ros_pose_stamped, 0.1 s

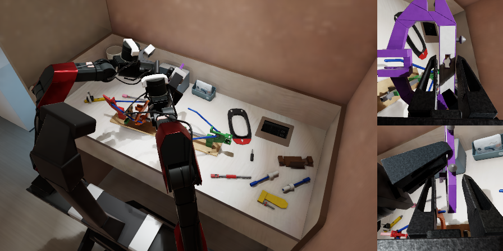R 407 11 259, 89 37 -25, 21 -84 -50, 27. L 444 24 268, 66 -69 -30, -18 -53 83, 18. Camera -192 -428 854, 57 35 -74, 52 -85 0
right_pose: {position: {x: 0.4068, y: 0.0111, z: 0.2592}, orientation: {x: -0.787, y: 0.057, z: -0.548, w: 0.277}}
right_gripper: {position: 0.0270}
left_pose: {position: {x: 0.4438, y: 0.0238, z: 0.2675}, orientation: {x: 0.800, y: 0.097, z: 0.352, w: 0.475}}
left_gripper: {position: 0.0179}

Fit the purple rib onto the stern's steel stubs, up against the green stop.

right_pose: {position: {x: 0.4126, y: 0.0131, z: 0.2555}, orientation: {x: -0.788, y: 0.056, z: -0.547, w: 0.276}}
right_gripper: {position: 0.0282}
left_pose: {position: {x: 0.4439, y: 0.0239, z: 0.2674}, orientation: {x: 0.801, y: 0.097, z: 0.351, w: 0.475}}
left_gripper: {position: 0.0000}
